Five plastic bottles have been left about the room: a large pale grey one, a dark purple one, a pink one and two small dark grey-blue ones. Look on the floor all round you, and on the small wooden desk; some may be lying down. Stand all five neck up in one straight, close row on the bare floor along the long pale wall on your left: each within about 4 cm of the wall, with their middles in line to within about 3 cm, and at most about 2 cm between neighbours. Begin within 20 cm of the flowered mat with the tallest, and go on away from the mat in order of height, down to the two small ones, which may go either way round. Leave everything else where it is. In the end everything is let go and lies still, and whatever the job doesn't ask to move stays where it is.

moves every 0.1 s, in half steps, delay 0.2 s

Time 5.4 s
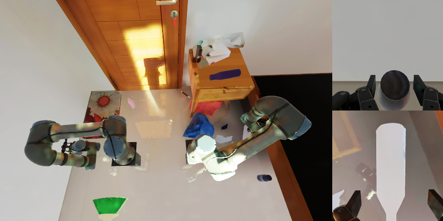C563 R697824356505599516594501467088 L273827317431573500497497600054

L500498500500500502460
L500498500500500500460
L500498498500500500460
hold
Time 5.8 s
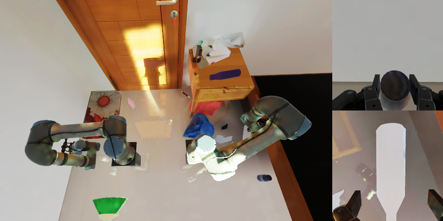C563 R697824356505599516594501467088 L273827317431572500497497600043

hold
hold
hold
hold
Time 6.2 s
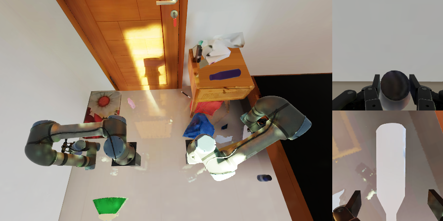C563 R697824356505599516594501467088 L273827317431573500497497600043

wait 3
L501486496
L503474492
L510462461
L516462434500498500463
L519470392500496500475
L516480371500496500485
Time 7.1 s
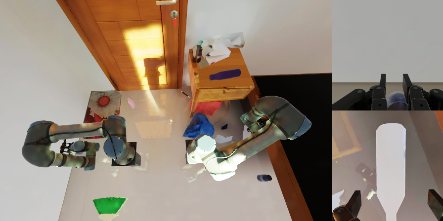C563 R697824356505599516594501467088 L274822313431572500497497600020

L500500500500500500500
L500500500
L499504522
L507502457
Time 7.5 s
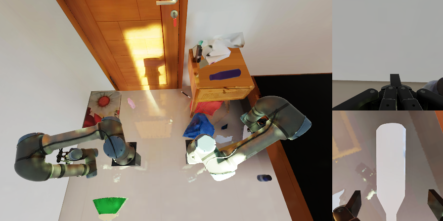C563 R697824356505599516594501467088 L276819301431572499495497600000

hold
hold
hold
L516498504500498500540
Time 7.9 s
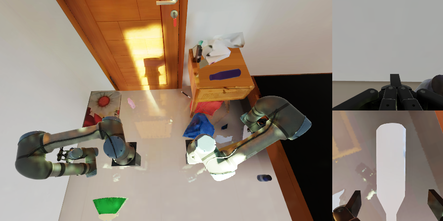C563 R697824356505599516594501467088 L276819299431572499496497600000

L531496509500498502540
L561508527499498506540
L577520542498500510540
L577538564500500512540
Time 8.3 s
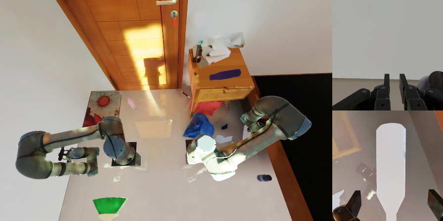C563 R697824356505599516594501467088 L280818300430572498495497600023

L564544574500502512540
L529544575500502510531
L502538565498500510517
L469536544499500506500
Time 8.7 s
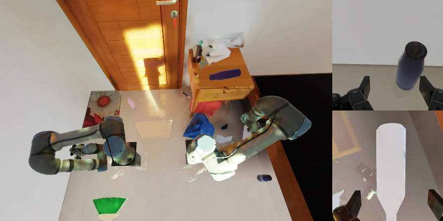C563 R697824356505599516594501467088 L292825312425566499496497600076

L459540528
L444548510
L439554503
L440554497500500500494
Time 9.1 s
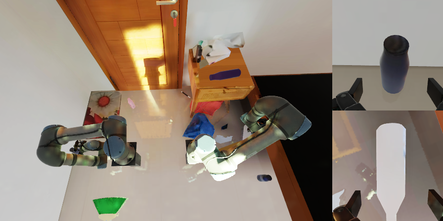C563 R697824356505599516594501467088 L287831319423563498496498600087

L448548498500500500494
L465534501500500500485
L478524501500500498490
L492512501500500498460
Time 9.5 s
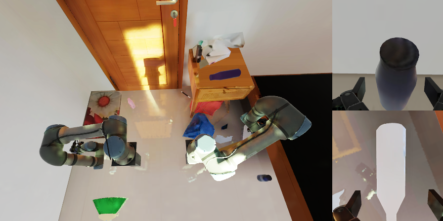C563 R697824356505599516594501467088 L277839319422563498496498600081

L498506500500500498460
L502502500500500500460
L502502500500500500460
L502502500500500500460
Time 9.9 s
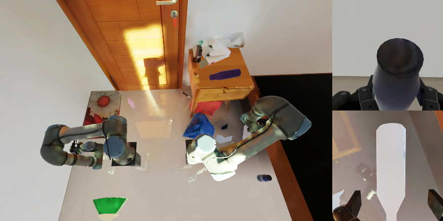C563 R697824356505599516594501467088 L274842319423564498496498600054

L502502500500500500460
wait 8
L503488496
L505476491
L511462457
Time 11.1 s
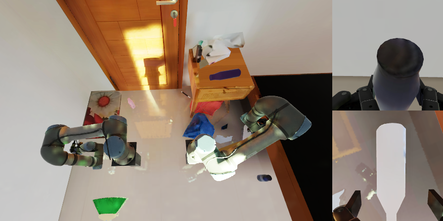C563 R697824356505599516594501467088 L274842319423563498496498600053

L509456427500498500490
L512464382
L509474364
L506496357500498502490
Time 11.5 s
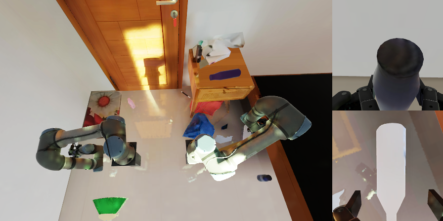C563 R697824356505599516594501467088 L276837310423564498495497600053

L500508368
L497518402
L496518431
L499512469
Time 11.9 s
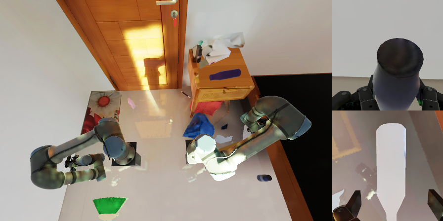C563 R697824356505599516594501467088 L277836286423563497494497600053

L500506488
hold
hold
hold
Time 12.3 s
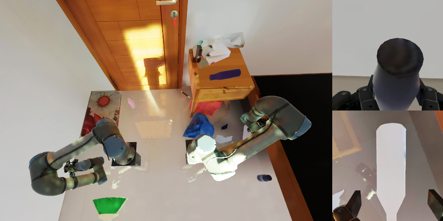C563 R697824356505599516594501467088 L277838280423564497494497600053

L496508499
L494514499
L494520499
L496520499
L498516500
L498510500
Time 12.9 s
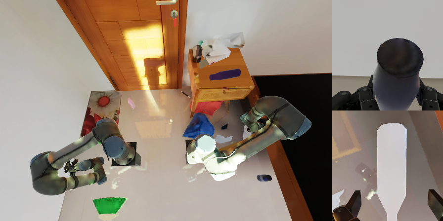C563 R697824356505599516594501467088 L276840280423563497494497600053

L500504500500498500515
L500502500500498500515
L500500500500498500515
L500500500500500500509
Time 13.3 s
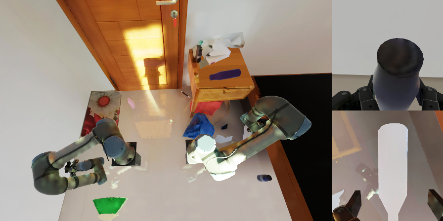C563 R697824356505599516594501467088 L276842280423563497494497600055

hold
hold
L518488499500500500520
L536476499500498500520
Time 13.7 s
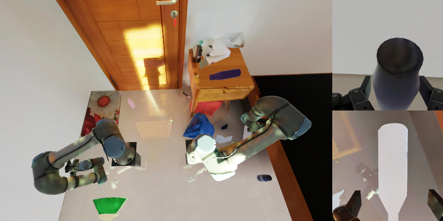C563 R697824356505599516594501467088 L276842280423564497493497600068

L564450502500498500518
L574432503
L584410531496506487500
L582402557492512474500
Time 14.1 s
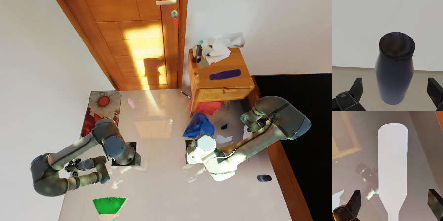C563 R697824356505599516594501467088 L284837281423564496493497600087

L571400592484520461500
L561410606481526455500
L556418622479532454500
L561422620480532457500
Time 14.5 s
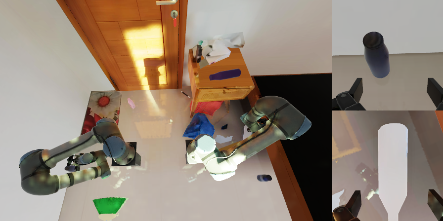C563 R697824356505599516594501467088 L299820292435576498501504600087

L573428616482534461500
L582428614483534463500
L591432609485536467500
L593434607484536469500
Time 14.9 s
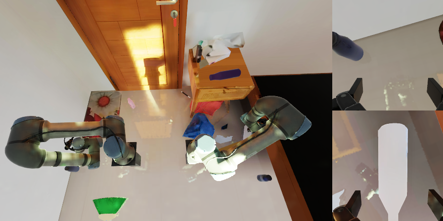C563 R697824356505599516594501467088 L311807314458591499524512596087

L599436604486536472500
L602436602488536474500
L605436597489538478500
L607436595489538478500
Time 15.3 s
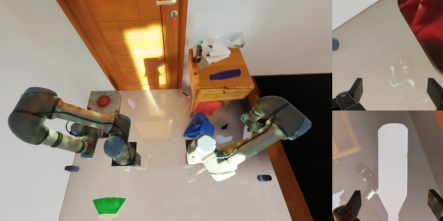C563 R697824356505599516594501467088 L326797331475597497545514588087

L612438590491538480500
L614436588493538483500
L617436581494538487500
L619434579496538487500
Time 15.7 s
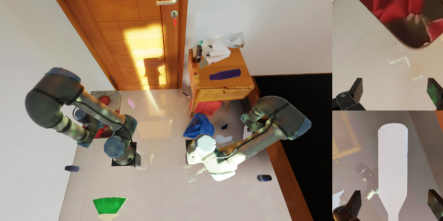C563 R697824356505599516594501467088 L348784351490599495569511572087

L623436571498538490500
L625434570502538490500
L626434564503538492500
L628432560505536495500
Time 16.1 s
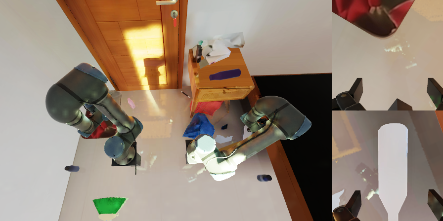C563 R697824356505599516594501467088 L368774363496600494583507555087

L629432556507538495500
L631430554507538495500
L630430552507538493500
L632428550509536493500
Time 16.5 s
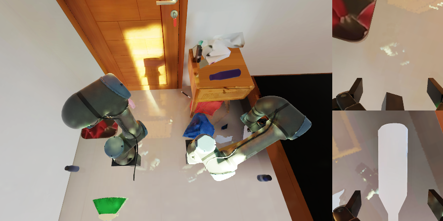C563 R697824356505599516594501467088 L394760376500600497595501531087

L631428546509536493500
L633426544511536494500
L631424542509536493500
L633422541509536493500
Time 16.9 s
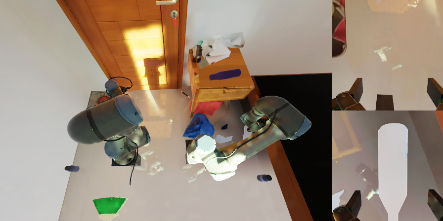C563 R697824356505599516594501467088 L415749383503600502599496511087

L632422538509536493500
L632422536509536493500
L632422534509536491500
L634420535509536491500
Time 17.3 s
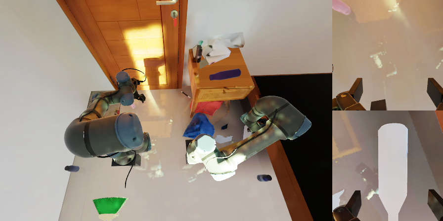C563 R697824356505599516594501467088 L440735391508599506599492487087

L633420532509536491500
L633420532509534493500
L631420532509534493500
L633420530509534491500
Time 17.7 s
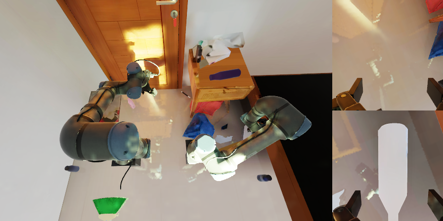C563 R697824356505599516594501467088 L467719398516598509592488462087

L633420530509534491500
L633420528509534491500
L633422528509534493500
L634422526509534493500
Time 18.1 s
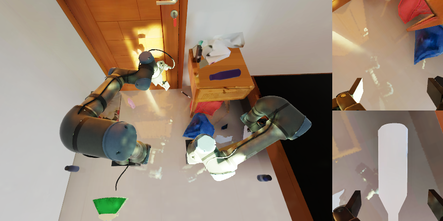C563 R697824356505599516594501467088 L491705404523597511581487443087

L634422526511532494500
L636422527511532492500
L636424527511532492500
L636426527509534491500
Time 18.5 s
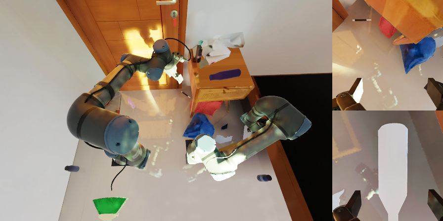C563 R697824356505599516594501467088 L515690409530595512567488426087

L636428527511534492500
L638430527511532492500
L642436526513532492500
L642438526514532490500
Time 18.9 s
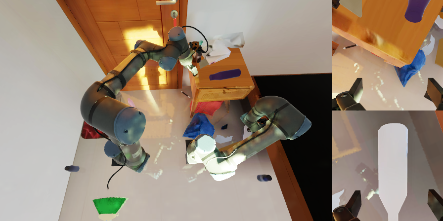C563 R697824356505599516594501467088 L540677414537592511549491413087

L646452526514532490500
L648464527514530490500
L632500522511522494500
L610526519509516493500
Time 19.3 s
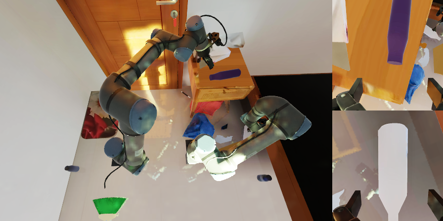C563 R697824356505599516594501467088 L566666419545589511530496405087

L573550513505508497500
L549552511
L523542506
L516532502
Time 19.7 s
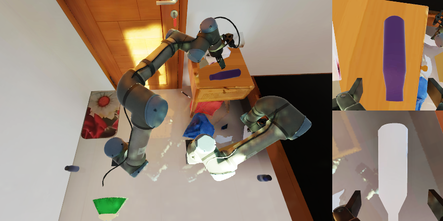C563 R697824356505599516594501467088 L585671423549586511521500402087

L508514499
L504508501
hold
hold
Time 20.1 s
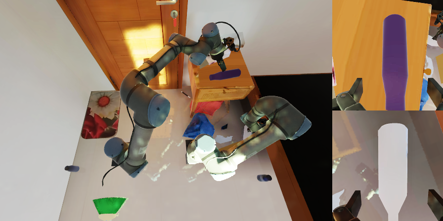C563 R697824356505599516594501467088 L588676423549587510521500402087

hold
L514520500
L531538499500502500500
L546566501
L550576504
L547580507
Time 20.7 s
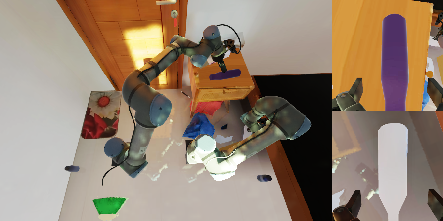C563 R697824356505599516594501467088 L590679423549587510521500402087

L543574507
L534558505
L528544504
L516524502500502500489
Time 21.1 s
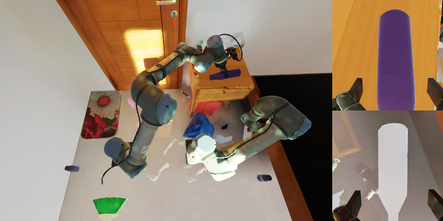C563 R697824356505599516594501467088 L598693424549587510520500402087

L512516502500502500489
L504506499500500500460
L502504498500500500460
L500500498500500500460
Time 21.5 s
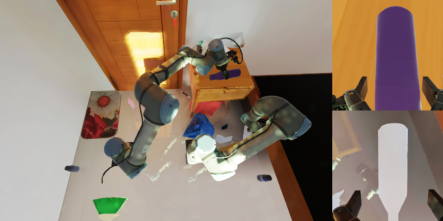C563 R697824356505599516594501467088 L602699425549587510519500402076

L500498498500500500460
L500498498500500500460
L500498500500500500460
hold
